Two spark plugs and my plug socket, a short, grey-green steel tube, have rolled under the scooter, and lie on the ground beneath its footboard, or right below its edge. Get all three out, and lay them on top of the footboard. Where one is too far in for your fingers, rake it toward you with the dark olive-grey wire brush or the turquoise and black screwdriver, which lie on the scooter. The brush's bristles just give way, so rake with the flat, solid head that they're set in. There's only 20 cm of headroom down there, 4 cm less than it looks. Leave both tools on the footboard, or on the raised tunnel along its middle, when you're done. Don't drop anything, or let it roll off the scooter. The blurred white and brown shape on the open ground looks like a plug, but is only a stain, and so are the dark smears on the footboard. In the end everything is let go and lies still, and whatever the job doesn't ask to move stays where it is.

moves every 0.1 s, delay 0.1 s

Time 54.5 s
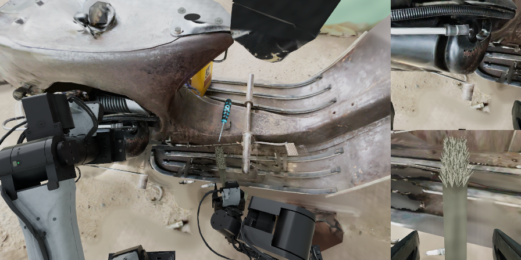C562 R527704305490537592599498511073 L443627309496586550600500507098

R501500500500500500515
hold
hold
hold
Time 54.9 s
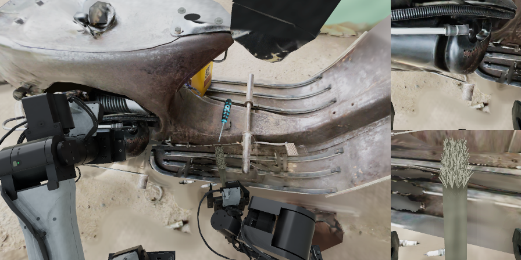C562 R527704306490537593599499511097 L443627309496586550600500507098

hold
R501499494
R502497489
R503491477
R503484468
R497497473499501504500
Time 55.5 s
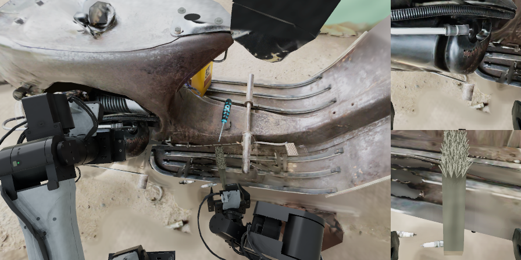C562 R527704299491541591599492514097 L443627309496586550600500507098

R492513483496503507500
R487529488492502504500
R486522492494501504500
R487526493494500504500
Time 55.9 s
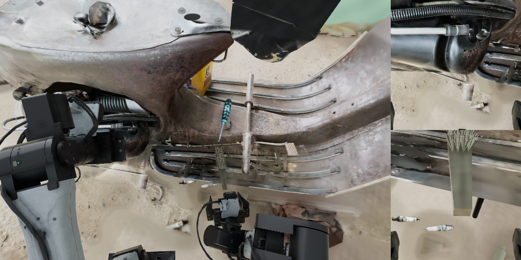C562 R525710295492546589599495512097 L443627309496586550600500507098

R488534494494500502500
R487542494493499500500
R488532494494498501500
R490532494495498501500
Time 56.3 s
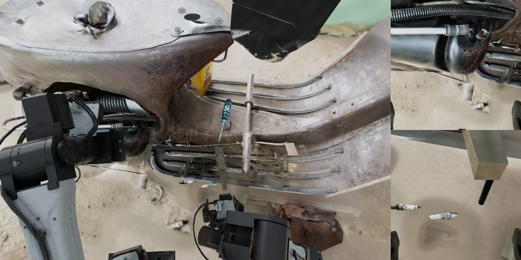C562 R524720295493550586599496511097 L443627309496586550600500507098

R490536495495499500500
R491543495494499499500
R492532495496499500500
R494532497496499500500
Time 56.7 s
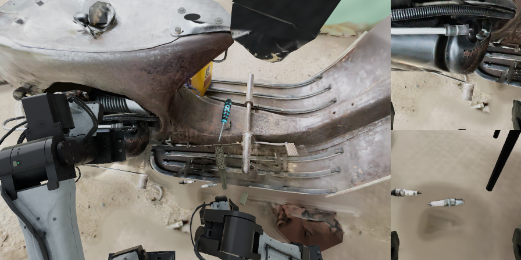C562 R521733294494555583599496511097 L443627309496586550600500507098

R495536498496499500500
R496543498496498499500
R498533497496498499500
R499533501496498499500
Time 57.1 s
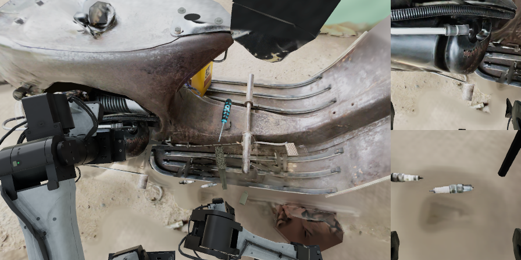C562 R519745293492558581599497512097 L443627309496586550600500507098

R498536506496498500500
R500544508496498498500
R502534504496497496500
R499525513496495496500
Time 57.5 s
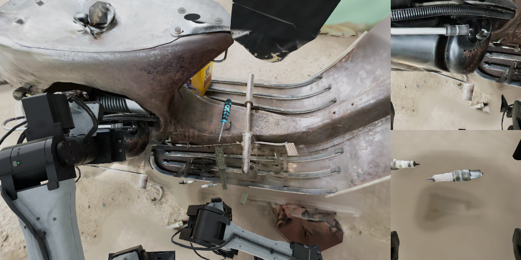C562 R518755296490560580599501511097 L443627309496586550600500507098

R495520524496495497500
R495523530495494496500
R496518519495493495500
R496510514495492495500
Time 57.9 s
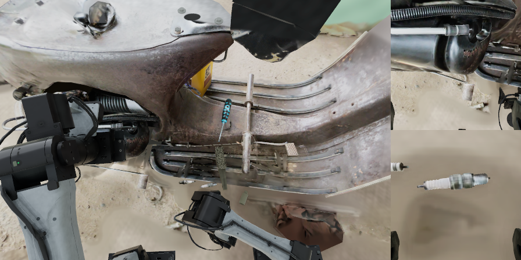C562 R517762306490562578599502511097 L443627309496586550600500507098

R495503514496492496500
R497499516497494496500
R493496515498494497500
R490494513498494499500
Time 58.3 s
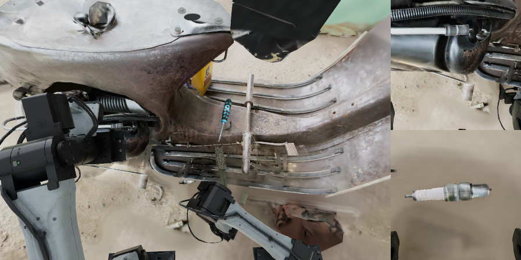C562 R518764310490566575599499514097 L443627309496586550600500507098

R488492513499495500500
R487490513500496500500
R487490512500496500500
R488490512500496500500
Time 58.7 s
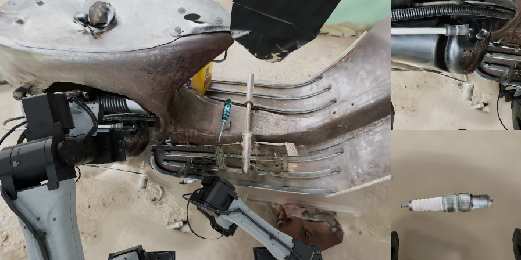C562 R518764313489567573599498516097 L443627309496586550600500507098

R489490513500497501500
R489490511500497501500
R489491508500497501500
R489491506501497501500
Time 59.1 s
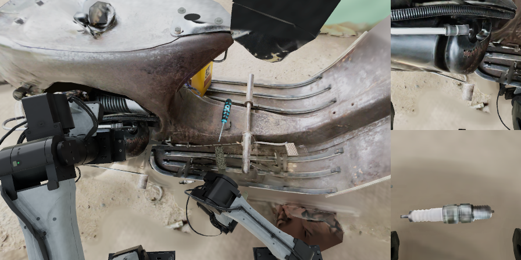C562 R517763315489568573599498517097 L443627309496586550600500507098

R490491505
R491491505
R491492505
R492493504
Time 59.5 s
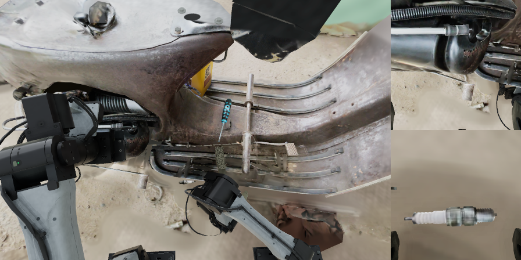C562 R516762316487567573598499518097 L443627309496586550600500507098

R495496502
R498498500
hold
hold
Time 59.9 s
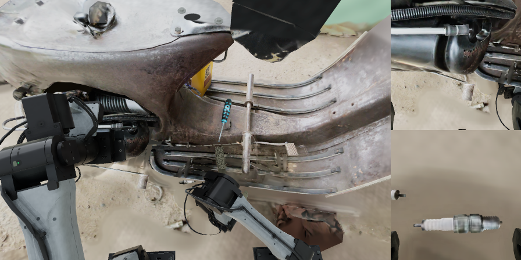C562 R515761316487567573598499519097 L443627309496586550600500507098

hold
R500504504502500500500
R500507508504500501500
R501510510505500501500
R509517506503501498500
R515521500501501496500
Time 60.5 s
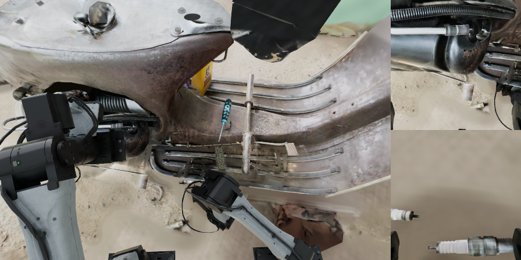C562 R511760321483562577598503520097 L443627309496586550600500507098

R514519500502501496500
R513518501502501497500
R513518501502502497500
R514517499501502496500
